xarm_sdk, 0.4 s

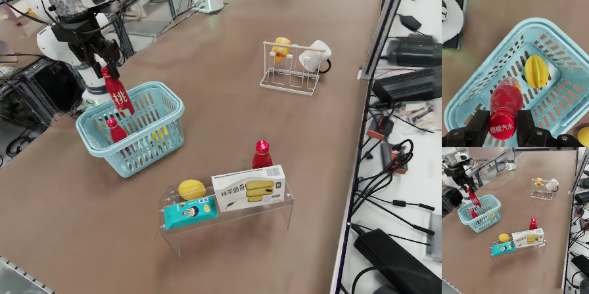R 254 -147 313, -2 1 -100, 98 18 -2, 30. Camera 876 -620 727, -33 57 -75, 91 39 -11
arm.set_servo_cartesian([253.8, -146.8, 312.8, -179.0, -0.8, 100.4])
arm.set_gripper_position(396)

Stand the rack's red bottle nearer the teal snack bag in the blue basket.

arm.set_servo_cartesian([252.5, -148.0, 228.8, -179.7, -0.3, 100.0])
arm.set_gripper_position(0)
